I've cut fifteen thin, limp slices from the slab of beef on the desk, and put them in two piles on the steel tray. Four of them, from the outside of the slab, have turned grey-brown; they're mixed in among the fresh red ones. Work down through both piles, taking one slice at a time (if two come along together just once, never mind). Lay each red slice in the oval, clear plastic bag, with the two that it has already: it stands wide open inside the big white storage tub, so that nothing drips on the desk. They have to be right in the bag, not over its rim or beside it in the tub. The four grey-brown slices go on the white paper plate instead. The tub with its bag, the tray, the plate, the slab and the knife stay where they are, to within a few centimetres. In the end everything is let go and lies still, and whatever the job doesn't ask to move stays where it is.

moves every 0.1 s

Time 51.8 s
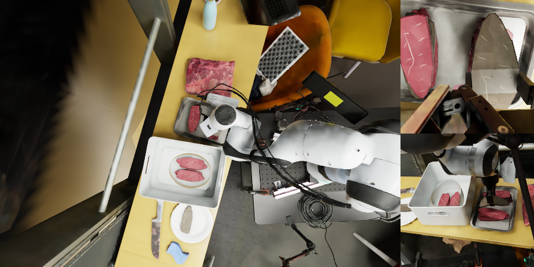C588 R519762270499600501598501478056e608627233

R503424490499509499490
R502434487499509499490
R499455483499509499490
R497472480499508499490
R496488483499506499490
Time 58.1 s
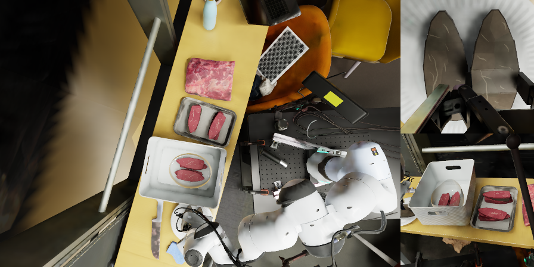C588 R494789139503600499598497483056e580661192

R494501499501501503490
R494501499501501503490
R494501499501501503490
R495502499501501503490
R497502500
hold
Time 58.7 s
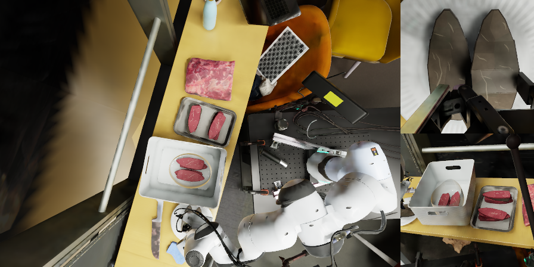C588 R492790139500600500598500482056e579662192

hold
hold
hold
hold
R501499501500500500514
R501499500500499500512
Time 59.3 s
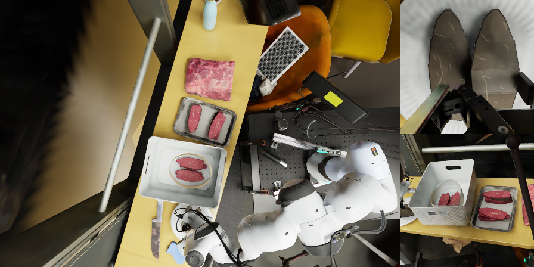C588 R492790139500600500598500482060e579662192

R501493500500499500512
R501487500
R501470501500500500521
R503454503500500499521
R505431509500500499518
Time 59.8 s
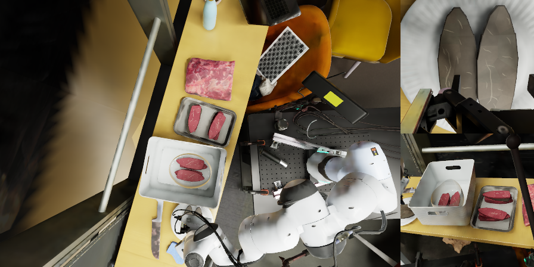C588 R490784139497600500598503482085e581659193

R509414514500499498508
R513407527500499497500
R518407538499499495500
R520421557499499495500
R521435570498499495500
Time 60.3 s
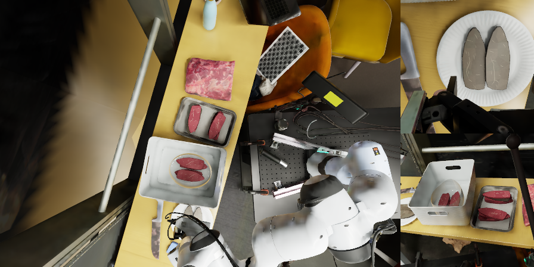C588 R486752150496600502598505480089e589643199

R521455581498498495500
R522470587498498495500
R522483589498498495500
R522491588498498496500
R520495587497498496500
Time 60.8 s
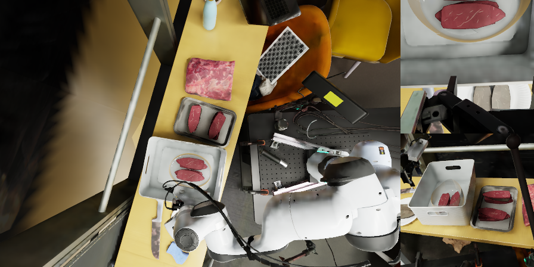C588 R487743184498600503598503479089e596633212

R518497586497498497500
R515497585497498498500
R513497584497498499500
R512497582496498500500
R511497581496498500500
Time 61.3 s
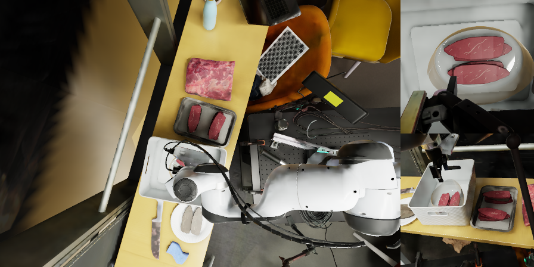C588 R488743220500600503597501478089e599631222

R510498581496498500500
R509499581496498500500
R506504579496498500500
R503508578496498500500
R498522574495498500500
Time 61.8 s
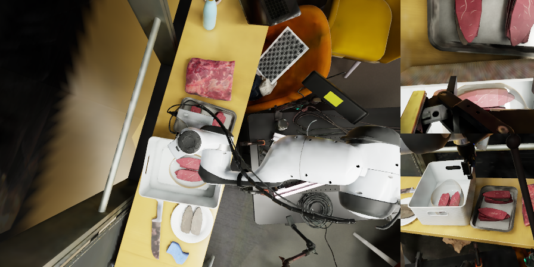C588 R491743254500600504597501477089e600632231

R495536571495498500500
R492557559495498500500
R491572549495498501500
R490577530495498501500
R490576517495498501500
